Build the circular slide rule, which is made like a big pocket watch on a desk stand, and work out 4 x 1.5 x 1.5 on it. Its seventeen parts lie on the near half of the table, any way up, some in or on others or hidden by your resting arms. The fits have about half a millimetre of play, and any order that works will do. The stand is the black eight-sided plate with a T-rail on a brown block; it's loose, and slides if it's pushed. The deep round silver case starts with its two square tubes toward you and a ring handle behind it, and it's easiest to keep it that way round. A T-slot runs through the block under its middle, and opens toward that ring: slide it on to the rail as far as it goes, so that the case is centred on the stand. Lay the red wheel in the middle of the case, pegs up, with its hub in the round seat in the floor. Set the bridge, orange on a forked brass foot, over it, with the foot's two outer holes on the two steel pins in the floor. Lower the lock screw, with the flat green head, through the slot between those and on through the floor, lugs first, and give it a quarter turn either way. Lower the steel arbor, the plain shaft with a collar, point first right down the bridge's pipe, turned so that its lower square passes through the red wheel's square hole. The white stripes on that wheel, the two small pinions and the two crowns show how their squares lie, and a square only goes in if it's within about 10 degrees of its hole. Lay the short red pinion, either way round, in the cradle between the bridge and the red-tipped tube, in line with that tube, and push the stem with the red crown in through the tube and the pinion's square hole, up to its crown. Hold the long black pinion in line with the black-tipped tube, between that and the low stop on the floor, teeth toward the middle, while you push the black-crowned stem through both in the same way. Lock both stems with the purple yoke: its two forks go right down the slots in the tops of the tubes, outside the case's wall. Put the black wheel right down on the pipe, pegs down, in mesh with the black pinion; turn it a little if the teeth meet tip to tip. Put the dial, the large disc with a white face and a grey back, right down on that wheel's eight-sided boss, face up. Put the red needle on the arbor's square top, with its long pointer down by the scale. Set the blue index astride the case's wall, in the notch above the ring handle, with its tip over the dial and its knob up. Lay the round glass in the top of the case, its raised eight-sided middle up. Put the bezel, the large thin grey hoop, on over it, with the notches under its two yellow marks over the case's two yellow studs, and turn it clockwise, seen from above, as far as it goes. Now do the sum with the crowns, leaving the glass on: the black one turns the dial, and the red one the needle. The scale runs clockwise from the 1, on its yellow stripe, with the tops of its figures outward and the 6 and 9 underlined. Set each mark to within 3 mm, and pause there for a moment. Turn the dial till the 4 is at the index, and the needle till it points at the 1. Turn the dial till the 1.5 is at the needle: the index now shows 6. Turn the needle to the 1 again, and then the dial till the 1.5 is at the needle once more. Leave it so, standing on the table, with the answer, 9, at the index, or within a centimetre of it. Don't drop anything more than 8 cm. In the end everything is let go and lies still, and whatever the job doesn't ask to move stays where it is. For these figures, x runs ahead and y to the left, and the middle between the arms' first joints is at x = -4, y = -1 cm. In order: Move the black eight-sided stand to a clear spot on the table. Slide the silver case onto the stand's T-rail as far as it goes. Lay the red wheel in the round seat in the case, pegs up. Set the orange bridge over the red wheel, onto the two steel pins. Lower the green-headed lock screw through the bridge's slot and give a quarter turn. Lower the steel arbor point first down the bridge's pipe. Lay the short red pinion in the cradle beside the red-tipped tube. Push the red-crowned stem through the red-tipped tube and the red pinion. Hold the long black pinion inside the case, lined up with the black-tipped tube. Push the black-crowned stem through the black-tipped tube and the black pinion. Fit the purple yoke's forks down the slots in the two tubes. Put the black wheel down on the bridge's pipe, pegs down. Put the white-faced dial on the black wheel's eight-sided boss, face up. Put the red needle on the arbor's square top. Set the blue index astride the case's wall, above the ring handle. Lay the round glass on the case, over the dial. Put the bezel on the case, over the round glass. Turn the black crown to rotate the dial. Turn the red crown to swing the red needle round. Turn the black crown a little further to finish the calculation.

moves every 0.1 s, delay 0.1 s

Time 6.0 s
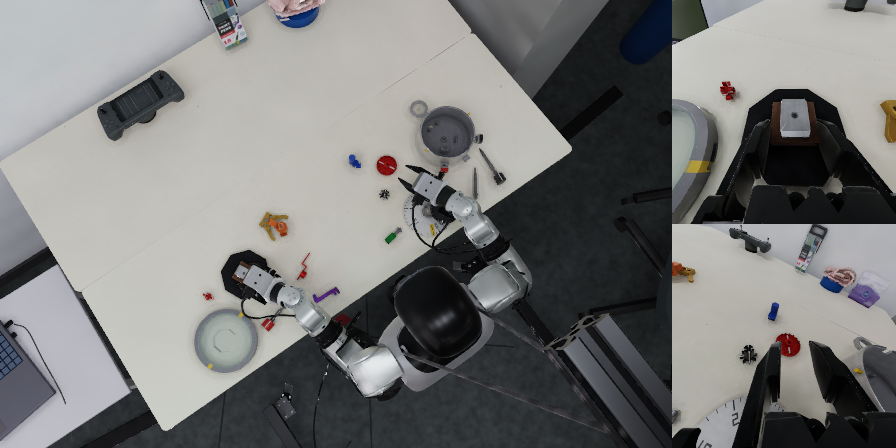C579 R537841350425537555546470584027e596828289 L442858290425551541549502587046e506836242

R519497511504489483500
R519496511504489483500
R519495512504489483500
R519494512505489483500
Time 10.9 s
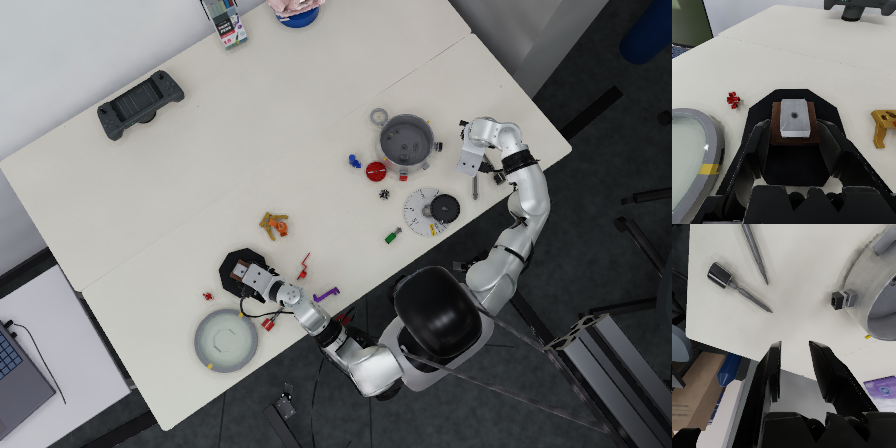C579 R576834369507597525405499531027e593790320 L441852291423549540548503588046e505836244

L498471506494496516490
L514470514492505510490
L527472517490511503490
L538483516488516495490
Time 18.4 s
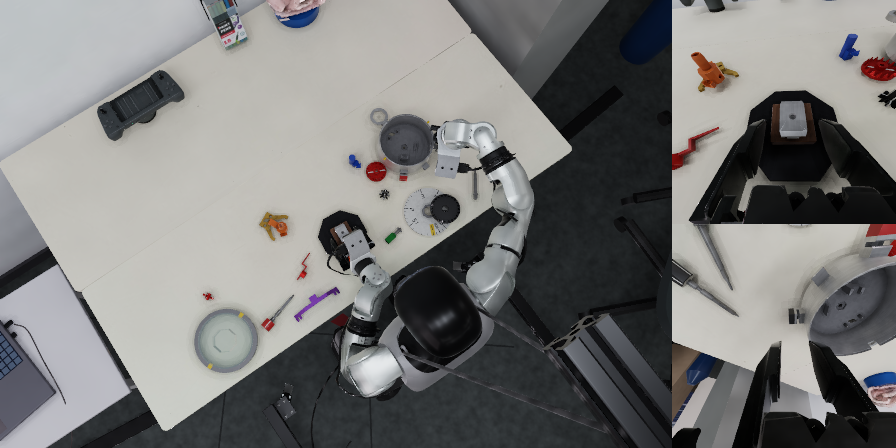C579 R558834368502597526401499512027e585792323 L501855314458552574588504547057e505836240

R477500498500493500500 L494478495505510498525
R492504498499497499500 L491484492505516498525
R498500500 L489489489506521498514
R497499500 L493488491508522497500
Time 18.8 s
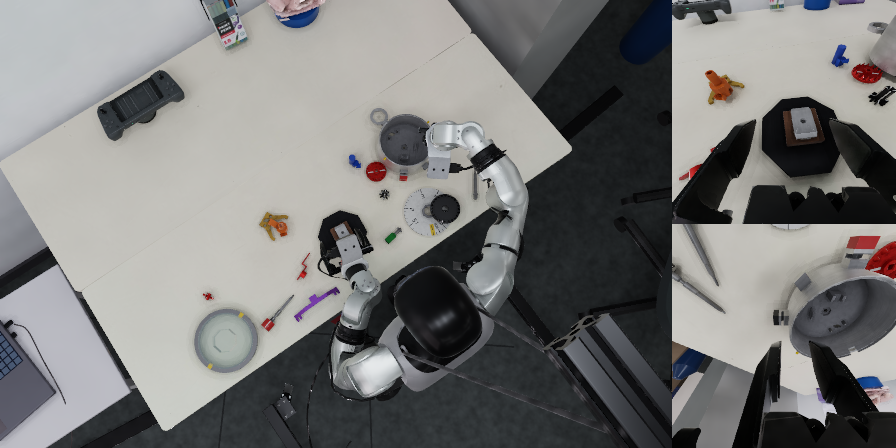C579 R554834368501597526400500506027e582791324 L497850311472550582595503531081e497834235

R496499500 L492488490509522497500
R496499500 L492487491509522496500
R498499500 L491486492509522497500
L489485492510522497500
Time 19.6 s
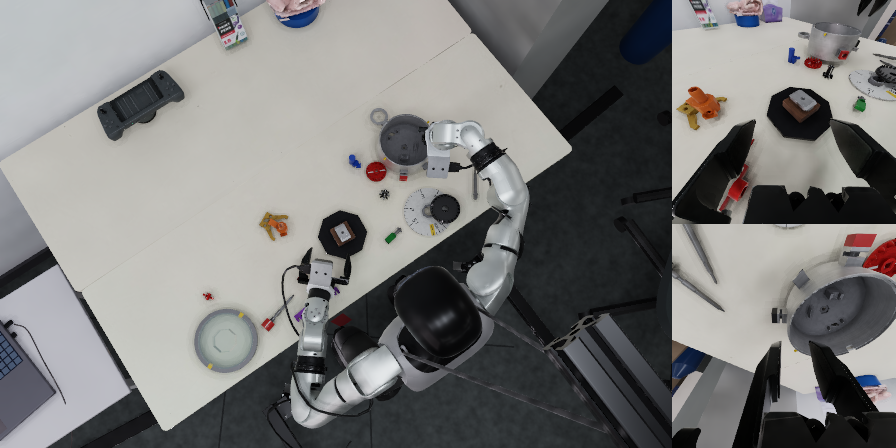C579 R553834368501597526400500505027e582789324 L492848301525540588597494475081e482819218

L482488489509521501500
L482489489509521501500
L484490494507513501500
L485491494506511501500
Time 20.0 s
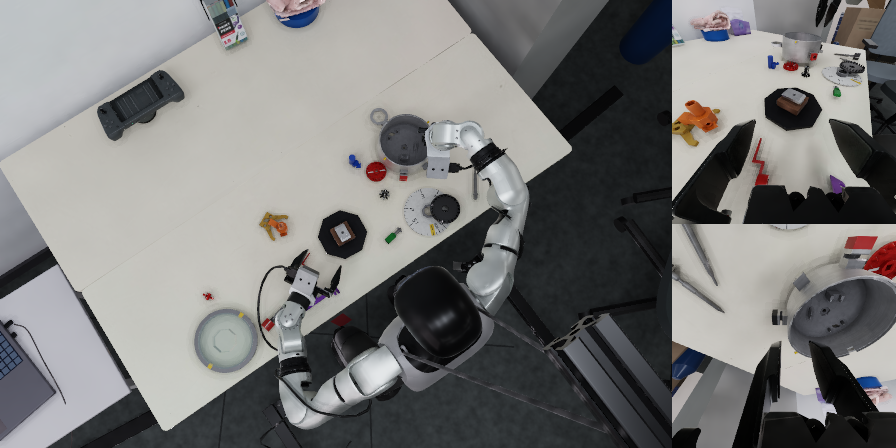C579 R553834368501597526400500505027e582789324 L488847297548533582587495451081e480816219

L487491493505511501500
L486490494506511502500
L488492496505507502500
L488492497505506501500
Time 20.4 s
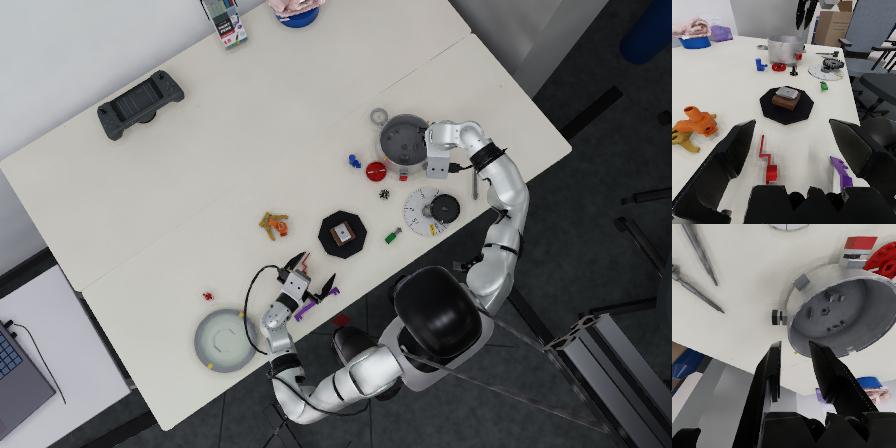C579 R553834368501597526400499505027e581789324 L486846294559531575579496439081e478816222

L488491497505507501500
L487491496505508501500
L488492495505508501500
Re500495500 L490493498504504501500
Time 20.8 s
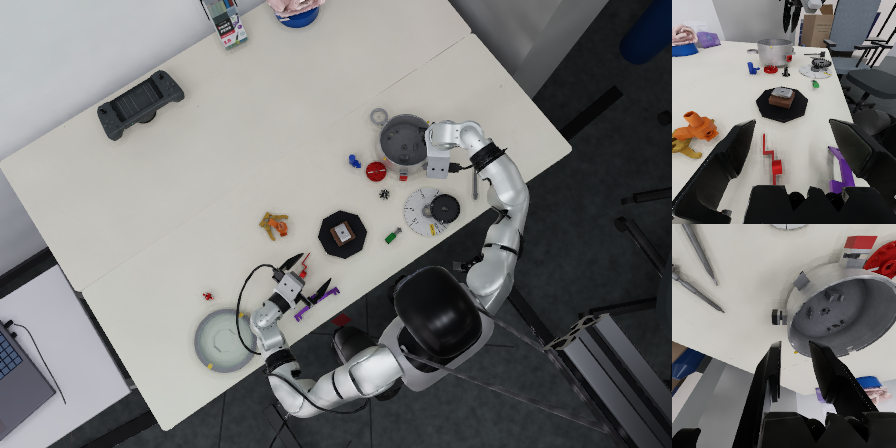C579 R553834368501597526400499505027e582789324 L484846293566529569572498431081e478817224

Re500495500 L492493500504500501500
R501502499 L493493502503498501500
R501503499 L494493502503498501500
L493493503503498500500
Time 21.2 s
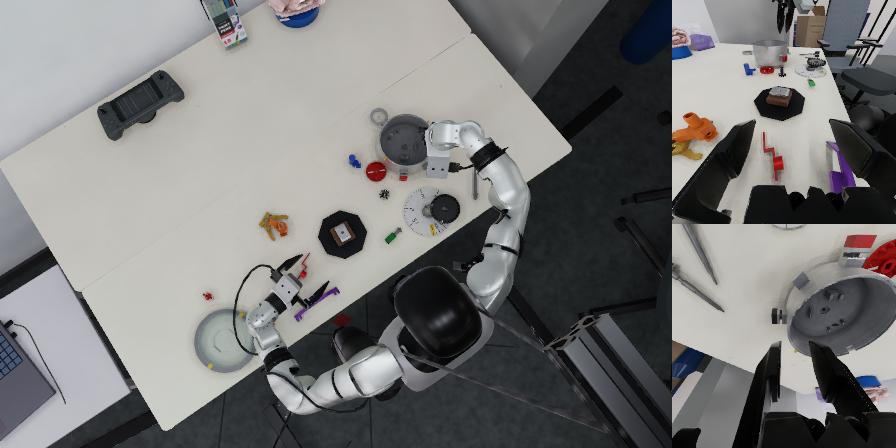C579 R553834368501597526400500505027e582787324 L484846292569528567570498429081e477817225

L493493503503498501500
L494494502503498501500
L496495502
L498497501
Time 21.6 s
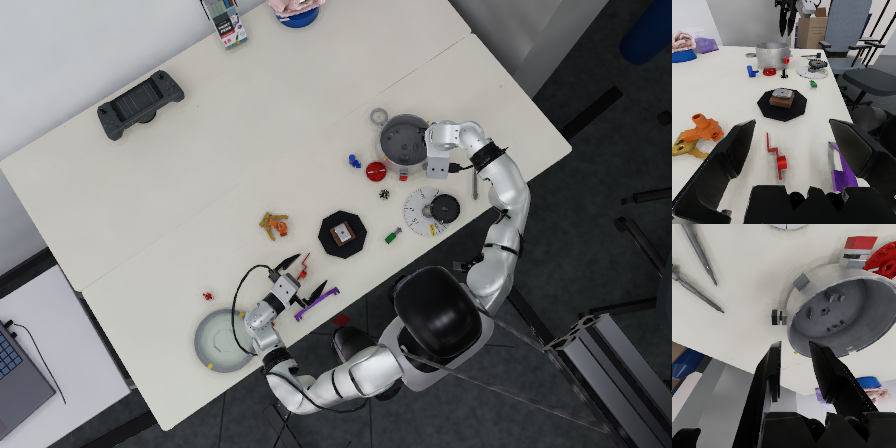C579 R553834368501597526400500505027e582788324 L482844292568527569571500430081e477817225

hold
hold
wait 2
R501508501500501500500
R503515501
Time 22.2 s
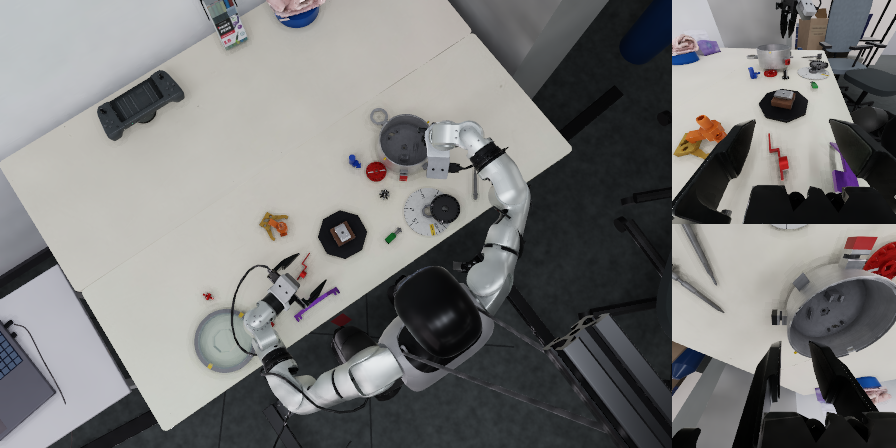C579 R552834368500597526400499505027e582788324 L482844292568527569571501430081e477817225

R504519501501502499500
R503514501
R501512501
R501511502
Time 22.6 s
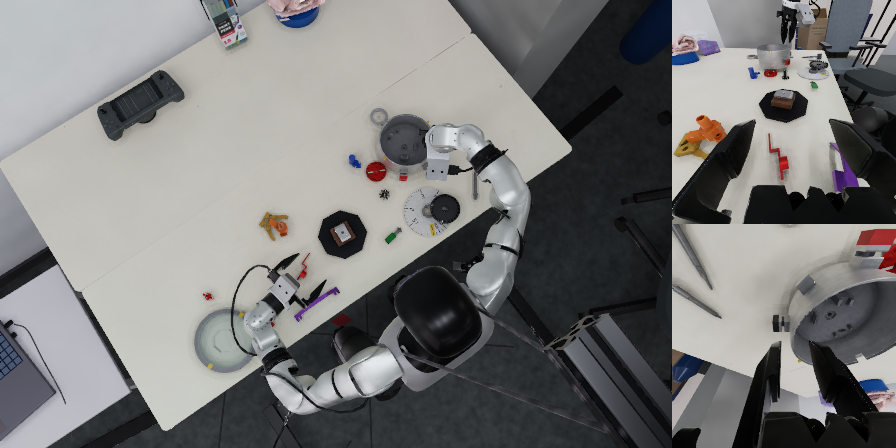C579 R553839368500596527400498507027e582790324 L482844292568527569571501430081e477817225

R501512502
R502510502
R503511502
R502511502
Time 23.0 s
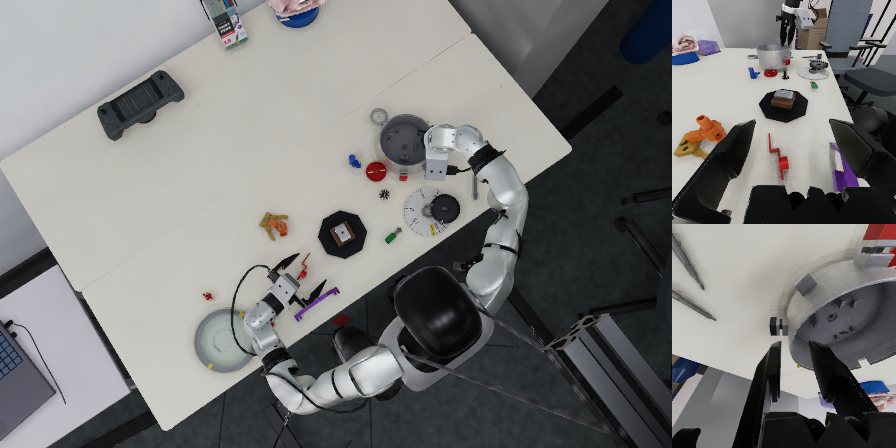C579 R553841369500596527400498507027e581790324 L482844292568527569571501430081e477817225

R502511501
R503508500499500499473
R503505500499500499473
R502503499499500499486
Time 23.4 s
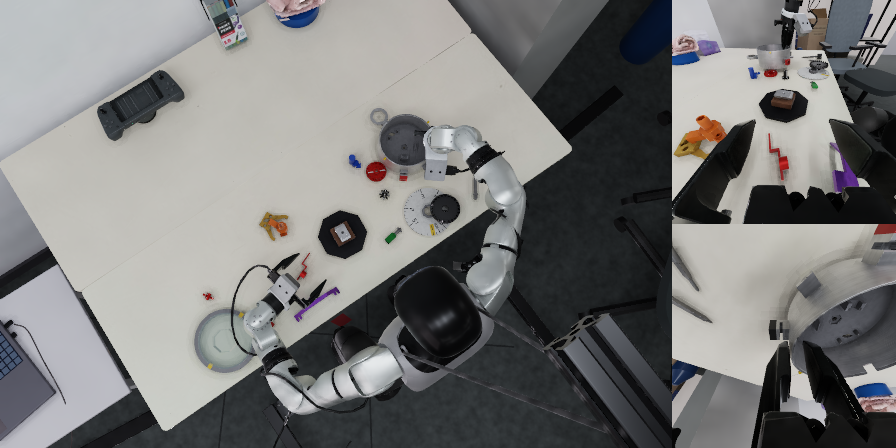C579 R554844370500596527400498507009e580791324 L482844292568527569571501430081e477817225

R499503498
R499503498
R499503499
R499503498
R499503498
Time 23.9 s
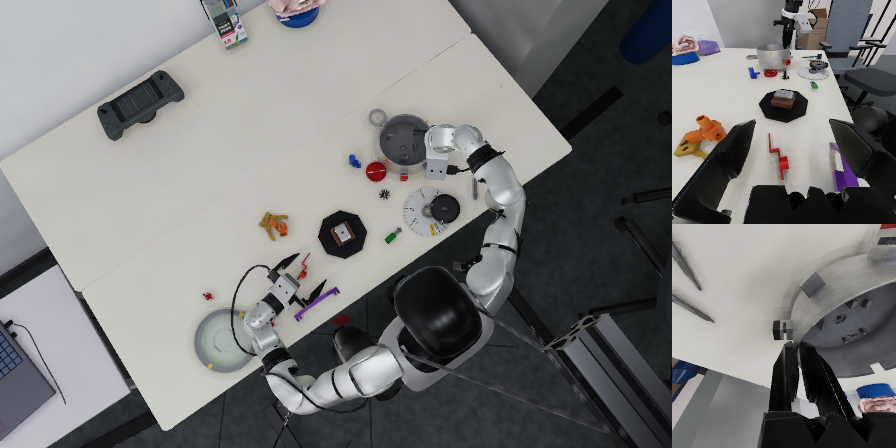C579 R554844370501596527400499508004e580791324 L482844292568527569571501430081e477817225

R499502498
R499502498
R500503498
R500502498
R500502499
R500502499
R500495498 L499500501
R499488498 L498500502
R497476492500500500496 L498500502
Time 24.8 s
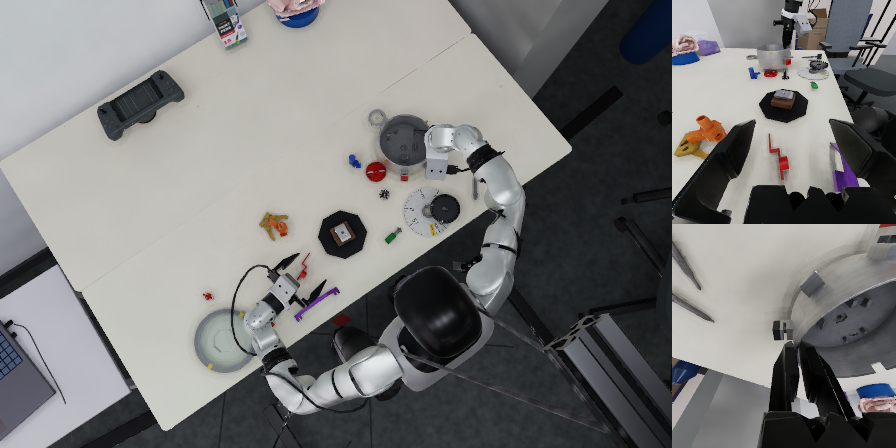C579 R554843369502597526400500507004e581791324 L482844293567527569571501430081e477817226

R493464488501502501496
R487457484503504503496
R481457479502503505496
R482459477502503504496
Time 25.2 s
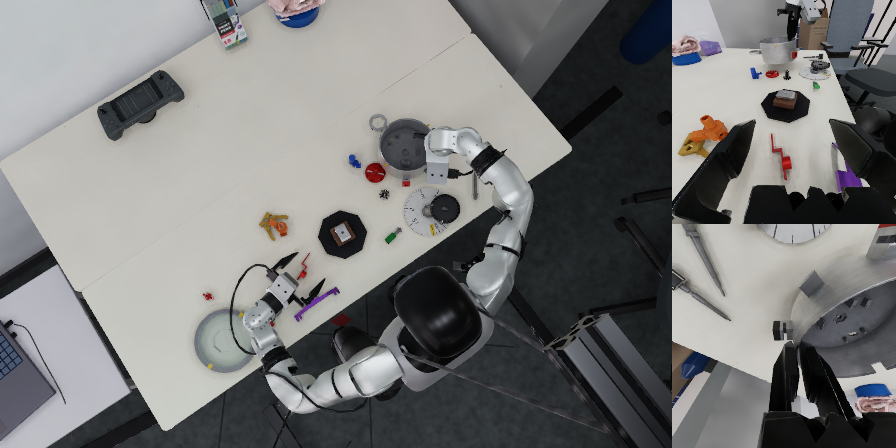C579 R553834363505597525400503508004e584788323 L481844293567527569572501430081e477817226

R482463474502504504496
R482466471502505504496
R482469469502505504496e504480496
R481473468502505504496e501478496
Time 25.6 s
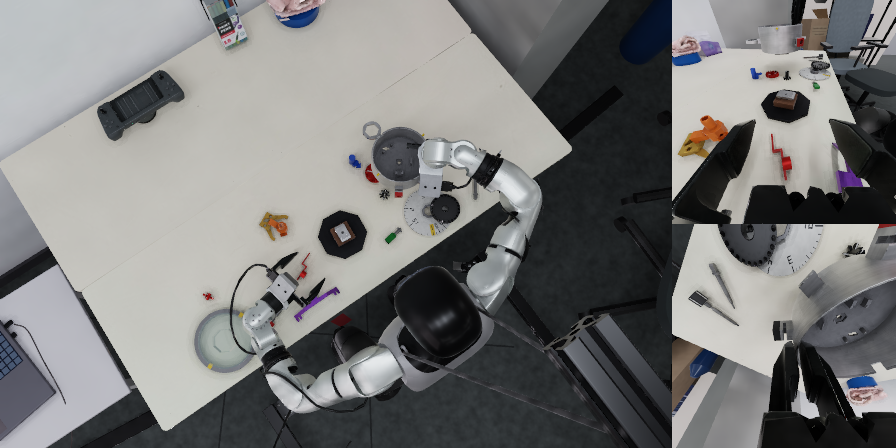C579 R547823352504597525401502511004e586783322 L481844293567526569572501430081e477817226

R484479466502505502496
R486488463499506500496
R485488463500506501496
R485492463500507501496
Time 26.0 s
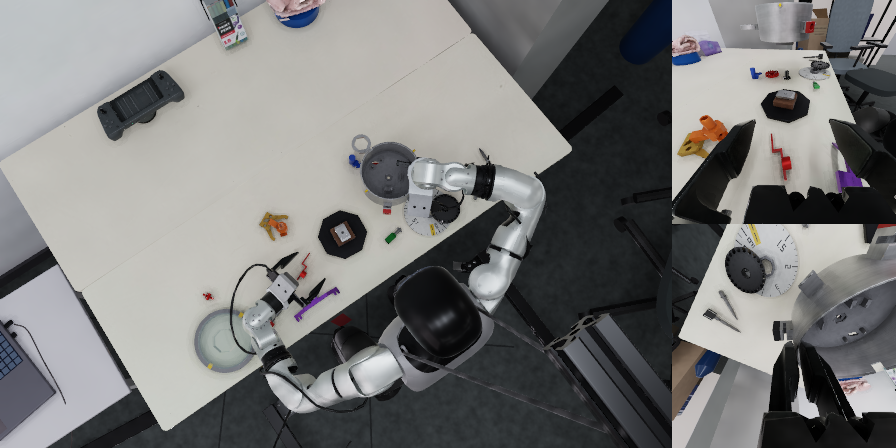C579 R541817340504596527401500514004e584776321 L481844293567527569571501430081e477817226

R486495463500507501496
R486497464501507501496
R485499465501507502496
R484501465501507502496
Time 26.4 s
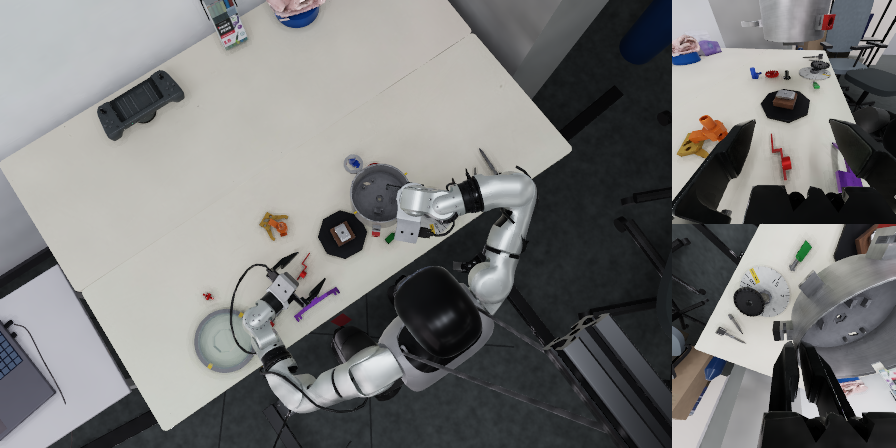C579 R536817327506596526402502518004e578770321 L481844293567527569571501430081e477817226

R484503467501508503496e464484496
R483505468502508503496e459485492
R484508469502508503496
R486515470501508502496
